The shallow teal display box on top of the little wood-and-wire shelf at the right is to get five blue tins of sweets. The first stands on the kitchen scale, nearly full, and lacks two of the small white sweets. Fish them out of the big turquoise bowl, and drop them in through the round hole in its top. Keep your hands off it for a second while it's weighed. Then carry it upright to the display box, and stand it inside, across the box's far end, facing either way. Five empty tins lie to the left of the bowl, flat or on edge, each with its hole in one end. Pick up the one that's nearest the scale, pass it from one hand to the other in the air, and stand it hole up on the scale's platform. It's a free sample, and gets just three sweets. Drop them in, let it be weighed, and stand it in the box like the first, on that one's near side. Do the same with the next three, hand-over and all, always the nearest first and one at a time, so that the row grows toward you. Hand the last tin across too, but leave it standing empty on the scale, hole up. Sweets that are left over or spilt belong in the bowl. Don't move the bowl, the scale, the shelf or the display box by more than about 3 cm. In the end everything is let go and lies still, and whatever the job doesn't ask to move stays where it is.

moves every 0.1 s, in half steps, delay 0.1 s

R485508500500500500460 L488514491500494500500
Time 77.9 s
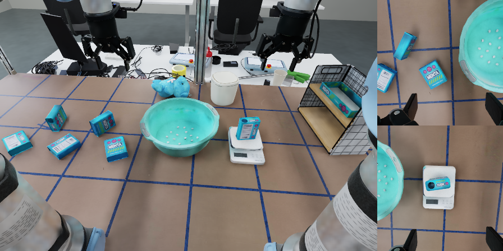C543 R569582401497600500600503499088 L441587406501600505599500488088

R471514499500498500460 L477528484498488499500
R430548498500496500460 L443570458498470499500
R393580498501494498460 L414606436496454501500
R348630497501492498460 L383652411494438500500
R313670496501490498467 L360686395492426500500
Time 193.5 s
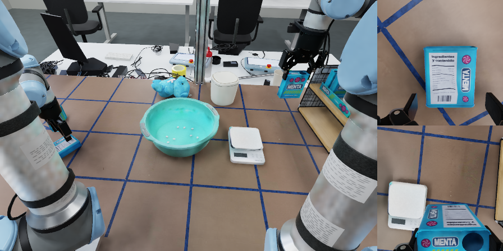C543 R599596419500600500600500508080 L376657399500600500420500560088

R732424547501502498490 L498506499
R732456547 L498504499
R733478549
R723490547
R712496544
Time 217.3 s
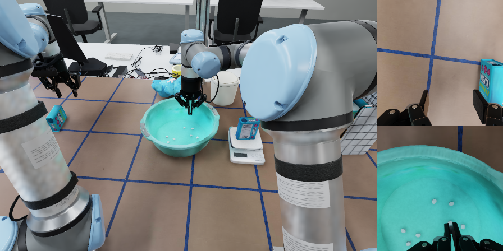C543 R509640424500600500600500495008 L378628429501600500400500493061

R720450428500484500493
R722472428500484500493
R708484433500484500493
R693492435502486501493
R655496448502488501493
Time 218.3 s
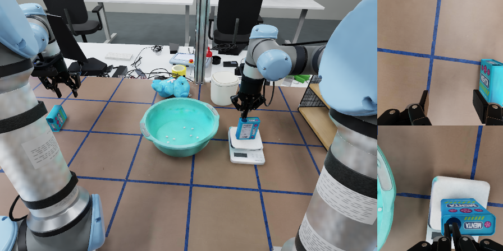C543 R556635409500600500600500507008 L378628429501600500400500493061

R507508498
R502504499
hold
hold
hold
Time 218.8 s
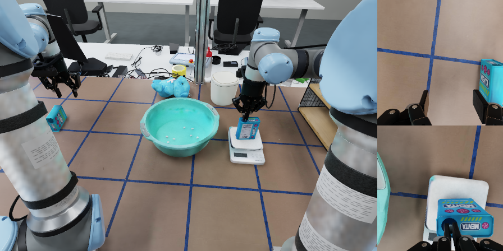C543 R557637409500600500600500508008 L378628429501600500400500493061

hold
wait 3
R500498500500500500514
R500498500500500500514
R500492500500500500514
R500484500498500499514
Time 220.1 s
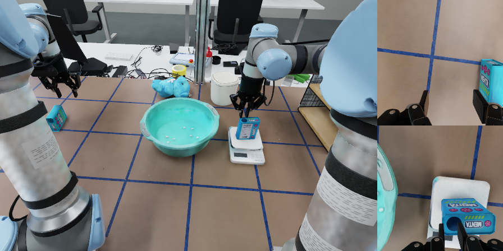C543 R554633410500600500600500506021 L378628429501600500400500493061

R323500559500530500500
R298508566500532500500
R285514569498534499500
R283544569498534499500
R286574567498534499500
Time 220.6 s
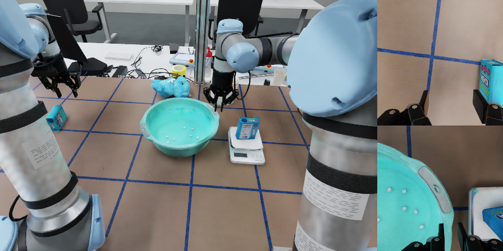C543 R525634420500600500599500489021 L378628429501600500400500493061

R313616558500532500500
R338650550500528500500
R381656537500520500500
R417650525500514500500
R451616514500508500500
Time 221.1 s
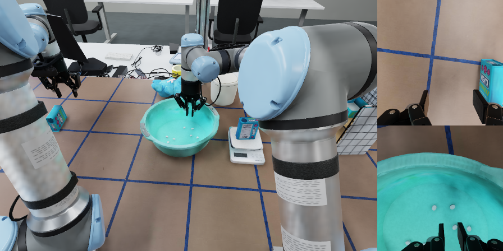C543 R500652428500600500597500475021 L378628429501600500400500493061

R473584507
R487554503
R494532500
R496520499
R498514499
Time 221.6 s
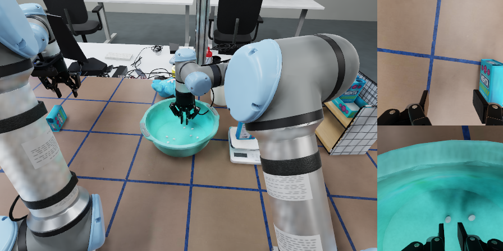C543 R497661429500600500596501473021 L378628429501600500400500493061

R499510498
R499508498
R499506498
R499504498
hold
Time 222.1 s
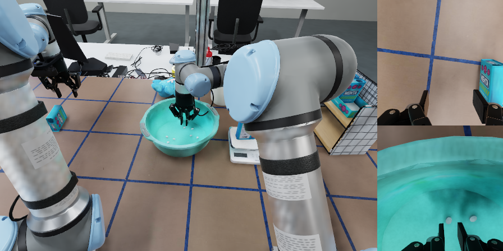C543 R497663429500600500596500473021 L378628429501600500400500493061

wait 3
R501502502
R501506504
R501518504
R501528504
R501532504
R501536502
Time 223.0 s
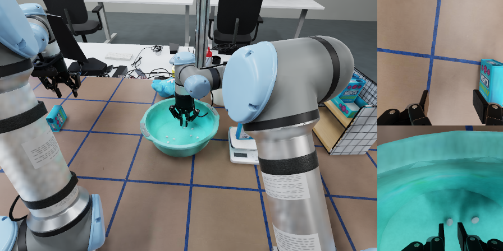C543 R496665429500600500596500473021 L378628429501600500400500493061

R501530502
R501522502
R501512502500500500479
R501502502500500500479
R502500501500500500479
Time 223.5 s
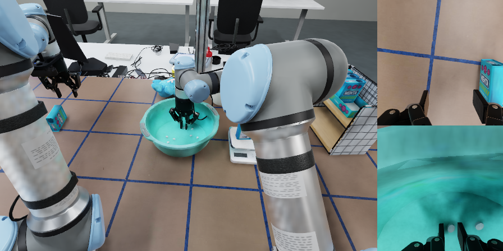C543 R496669429500600500596500473020 L378628429501600500400500493061

R502498501500500500480
R502498501500500500493
R502498501500500500493
R502498501500500500493
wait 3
R500482500
R500468500
R513426497500498500493
R524388494500496500493
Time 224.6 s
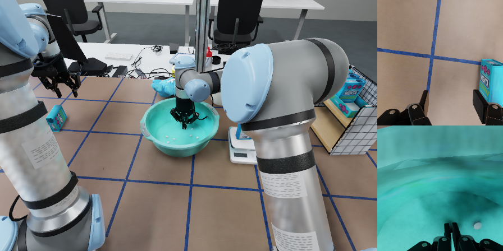C543 R497667429500600500596500473007 L378628429501600500400500493061

R565350480500488500493
R599322468500482500493
R643330451500476500493
R676346439500470500493
R698386431502468501493
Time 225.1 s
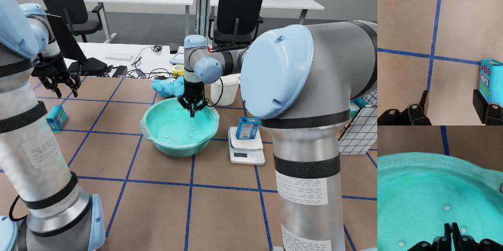C543 R511643425500600499598500481007 L378628429501600500400500493061

R710420425502464501493
R713454424502464501493
R708474425500466500493
R683488435500470500493
R657494445500474500493
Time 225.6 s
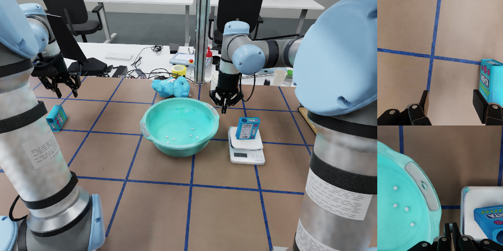C543 R542634414500600500600500499007 L378628429501600500400500493061

R612504459500480500493
R578510473502486501493
R545516485502492501493
R525520492
R511516497
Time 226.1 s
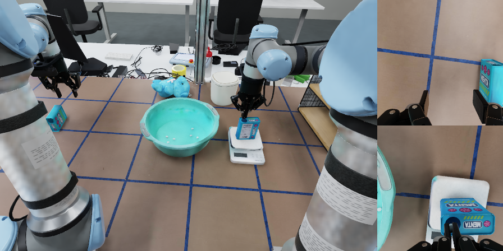C543 R557635409500600500600500507007 L378628429501600500400500493061

R504512499
R500506500
hold
hold
hold
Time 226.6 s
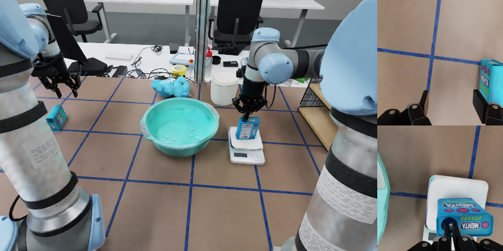C543 R557636409500600500600500508007 L378628429501600500400500493061

hold
hold
R500500500498500499514
R500500500498500499514
R500488500498500499514
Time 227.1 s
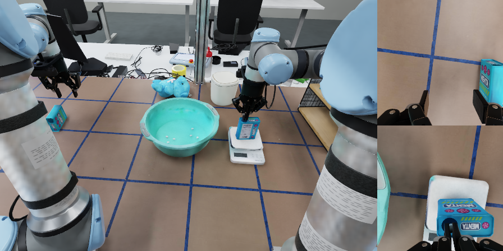C543 R557637409500600500600500508007 L378628429501600500400500493061

R500478500500500500514
R486464505500506500500
R475454510501510498500
R434458524502526499500
R399468537502540499500
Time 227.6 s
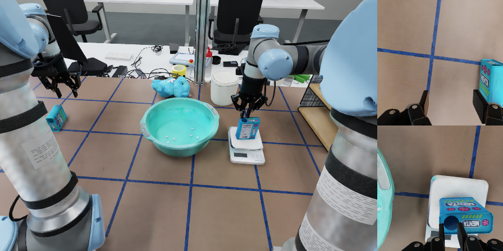C543 R555632410500600499600500505021 L378628429501600500400500493061

R356484551500556500500
R324498563500568500500
R304530568500576500500
R290558573500580500500
R302606567500576500500
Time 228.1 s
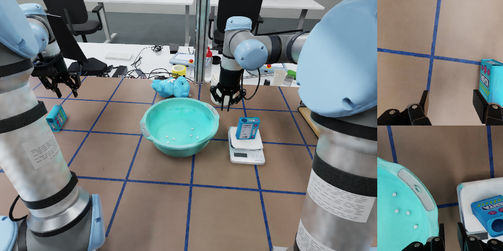C543 R531632419500600500596500473021 L378628429501600500400500493061

R316644561500570500500
R357660549500556500500
R391666535500542500500
R430638523502526501500
R460608512502516501500
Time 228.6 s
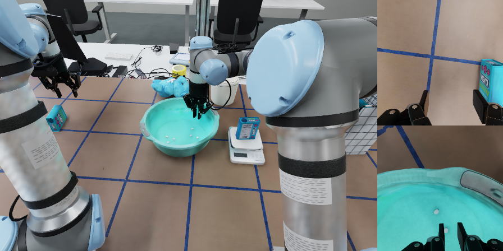C543 R508654426500600499583499445021 L378628429501600500400500493061

R478570506502508501500
R491542502
R496524501
R498512499
R500506500
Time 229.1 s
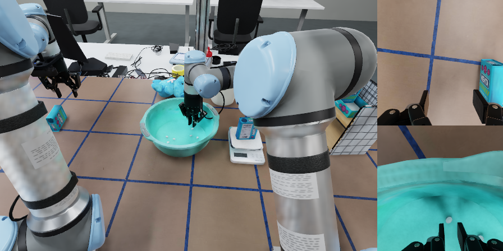C543 R505662427500600500581500442021 L378628429501600500400500493061

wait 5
R501504502
R503508505
R503518505
R503528503
R501534502
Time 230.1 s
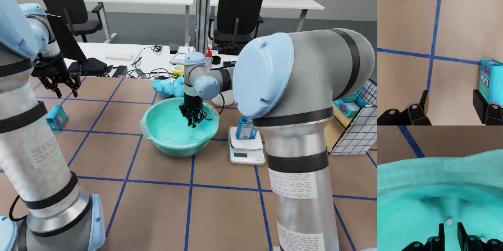C543 R506664428500600500581500442021 L378628429501600500400500493061

R502536501
R500530500
R500522500
R500512500500500500479
R500502500500500500479
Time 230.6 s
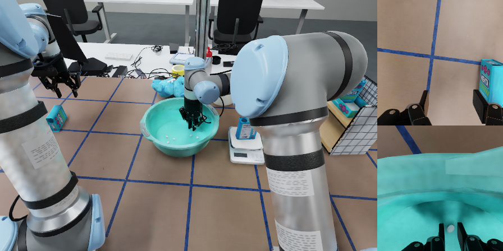C543 R506668428500600500581500442021 L378628429501600500400500493061

R500500500500500500479
R500498500500500500481
R500498500500500500495
R500498500500500500495
R500484500500500500495
R500470500
R504428499
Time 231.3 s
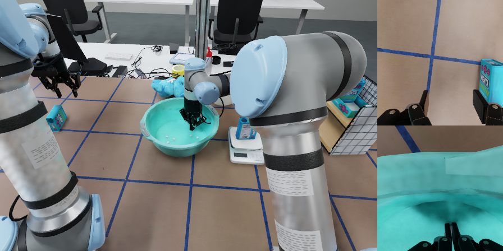C543 R506669427500600500581500442006 L378628429501600500400500493061

R506386502500498500495
R533346492500488500495
R558318482500476500495
R605324464500458500495
R644338449500444500495
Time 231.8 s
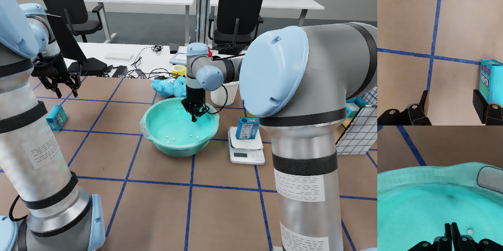C543 R510649426500600500585500447006 L378628429501600500400500493061

R677380433500430500495
R699416427500422500495
R702450423500420500495
R700472423502422501495
R673486434502432501495
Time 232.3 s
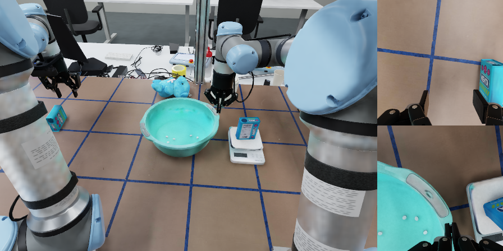C543 R538634416500600499598500482006 L378628429501600500400500493061

R645492445502444501495
R601502461502460501495
R567512474500474500495
R539516486500484500495
R520516493500492500495
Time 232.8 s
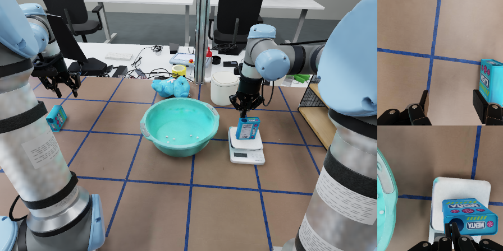C543 R556635409500600500600500506006 L378628429501600500400500493061

R511512497
R504506499
R502504501
hold
hold
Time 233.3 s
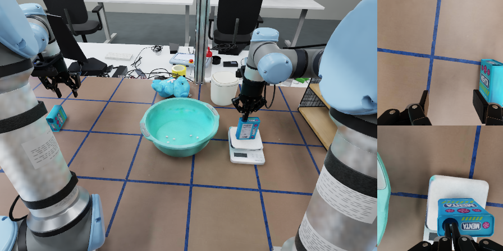C543 R557636409500600500600500507006 L378628429501600500400500493061

hold
R500500500500500500515
R500498500500500500515
R506498500500500500540
R513498499500500500540
R525496500500500500540
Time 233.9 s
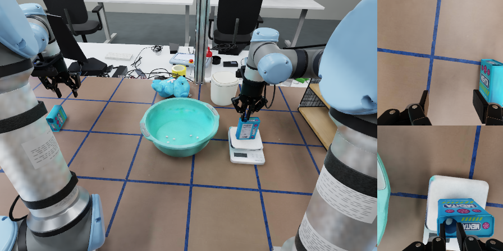C543 R557637409500600500600500507022 L378628429501600500400500493061

R535494501500500500540
R532492502500500500540
R529492501500500500540
R518494501500500500530
R513494499500500500526
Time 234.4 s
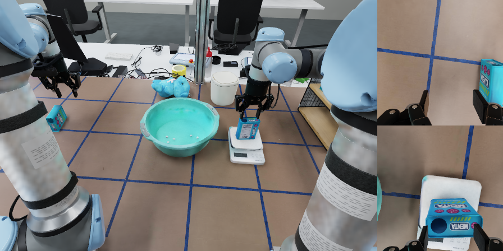C543 R561636409500600500600500507070 L378628429501600500400500493061

R506494500500500500510
R502496499
R502496501
hold
hold
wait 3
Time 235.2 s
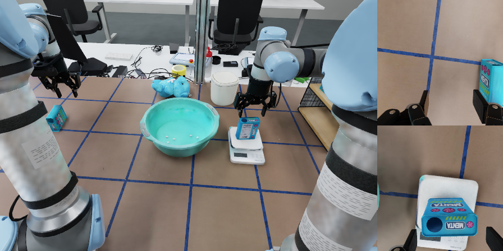C543 R562636409500600499600500507088 L378628429501600500400500493061

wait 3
R499506498
R499510498
R499526498
R499540498
R499554498
R499564498
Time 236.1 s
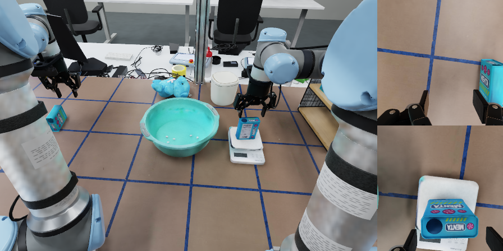C543 R562638410500600500600500507088 L378628429501600500400500493061

R499560498
R499554498
R499540498
R499528498
R499518498500500500491
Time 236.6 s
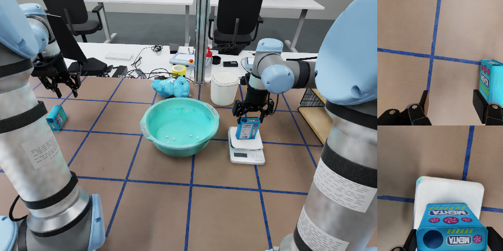C543 R562645410500600500600500507088 L378628429501600500400500493061

R499512498500500500491
R499504498500500500460
R498498499500500500460
R500496500500500500460
R501496498500500500460
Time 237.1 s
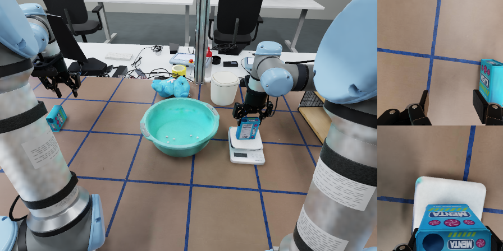C543 R562646410500600500600500507081 L378628429501600500400500493061

R501496498500500500460
R501496498
R501496498
R501496498
R500496500
R500496500
R500482500 L486500505
R500468500 L473500509
R514424502 L435502520
R528384505 L399504531
R570338510 L367526539
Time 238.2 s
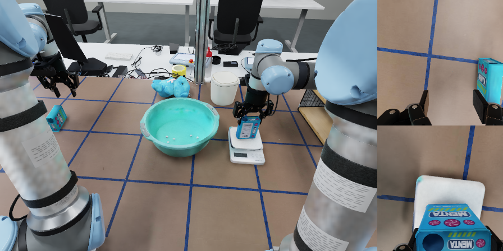C543 R563644409500600500600500507081 L375628430500600500400500493061

R608304514 L349548545
R654280518 L361574542
R687266521 L379594536
R709266522 L415586525
R723272524 L444572516
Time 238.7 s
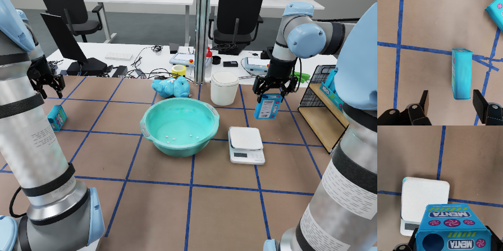C543 R580616412500600500600500507081 L356636436501600499400500493061

R730302524 L469548508
R732332522 L482528504
R734382523 L491516502
R734420523502500501490 L496510499
R734452523 L496506499
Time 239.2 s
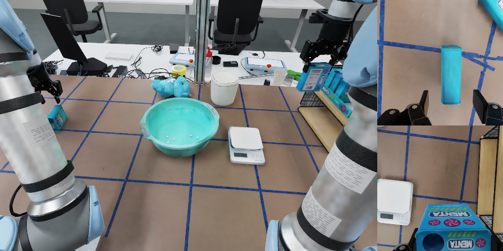C543 R618588417500600500600500507081 L351643437500600500400500493061

R734472523 L498504499
R722484522
R710488520
R671492517
R638494512
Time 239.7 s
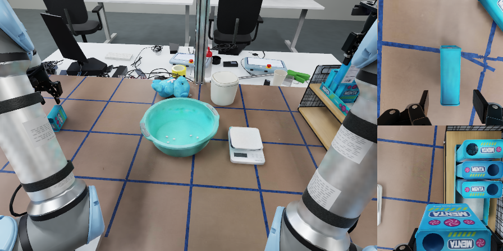C543 R651585421500600501600500507081 L350643437501600500400501493061

R593504508
R557514503
R531516500
R516512500
R509508498
